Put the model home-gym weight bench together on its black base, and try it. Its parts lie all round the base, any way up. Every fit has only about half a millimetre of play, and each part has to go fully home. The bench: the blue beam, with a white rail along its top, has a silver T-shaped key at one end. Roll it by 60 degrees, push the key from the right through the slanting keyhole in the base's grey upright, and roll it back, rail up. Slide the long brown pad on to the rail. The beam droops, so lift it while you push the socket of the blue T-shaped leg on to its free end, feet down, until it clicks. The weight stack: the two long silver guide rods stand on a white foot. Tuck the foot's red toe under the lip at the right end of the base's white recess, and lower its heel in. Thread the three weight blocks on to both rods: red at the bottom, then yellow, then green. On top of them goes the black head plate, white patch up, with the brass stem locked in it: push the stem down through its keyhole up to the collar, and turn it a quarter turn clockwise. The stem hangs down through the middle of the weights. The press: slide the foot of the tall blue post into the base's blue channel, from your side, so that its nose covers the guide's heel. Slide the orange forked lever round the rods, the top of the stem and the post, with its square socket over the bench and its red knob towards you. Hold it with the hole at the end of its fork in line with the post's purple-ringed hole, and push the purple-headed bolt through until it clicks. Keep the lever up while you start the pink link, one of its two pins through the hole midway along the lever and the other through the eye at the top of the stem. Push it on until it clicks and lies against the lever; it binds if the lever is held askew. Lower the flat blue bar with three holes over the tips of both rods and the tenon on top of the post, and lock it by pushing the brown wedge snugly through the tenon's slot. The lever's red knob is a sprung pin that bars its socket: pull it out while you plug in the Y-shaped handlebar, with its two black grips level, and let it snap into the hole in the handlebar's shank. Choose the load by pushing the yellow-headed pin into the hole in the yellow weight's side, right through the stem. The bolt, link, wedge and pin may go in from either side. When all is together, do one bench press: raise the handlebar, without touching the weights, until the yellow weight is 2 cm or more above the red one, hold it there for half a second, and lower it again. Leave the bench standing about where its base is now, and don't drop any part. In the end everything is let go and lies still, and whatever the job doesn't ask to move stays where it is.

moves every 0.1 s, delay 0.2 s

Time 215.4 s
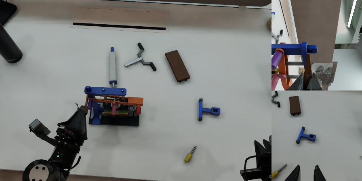C566 R573640285489557581599500514019 L467645308528501596500400501011

hold
hold
L500499503
L499499506501500500490
